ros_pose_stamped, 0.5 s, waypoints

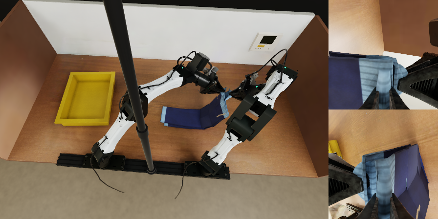R 306 -343 250, 34 60 -72, -26 -68 -69, 11. L 326 -298 243, -18 -90 -39, -7 -38 92, 11. Camera -192 -47 912, 51 2 -86, 7 -100 2
right_pose: {position: {x: 0.3056, y: -0.3427, z: 0.2496}, orientation: {x: -0.909, y: 0.189, z: -0.111, w: 0.355}}
right_gripper: {position: 0.0114}
left_pose: {position: {x: 0.3261, y: -0.2980, z: 0.2427}, orientation: {x: 0.830, y: -0.079, z: -0.058, w: 0.550}}
left_gripper: {position: 0.0114}

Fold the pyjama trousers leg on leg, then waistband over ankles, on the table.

right_pose: {position: {x: 0.3062, y: -0.2801, z: 0.2428}, orientation: {x: -0.910, y: 0.131, z: -0.066, w: 0.388}}
right_gripper: {position: 0.0000}
left_pose: {position: {x: 0.3200, y: -0.2333, z: 0.2323}, orientation: {x: 0.835, y: -0.043, z: -0.042, w: 0.546}}
left_gripper: {position: 0.0000}
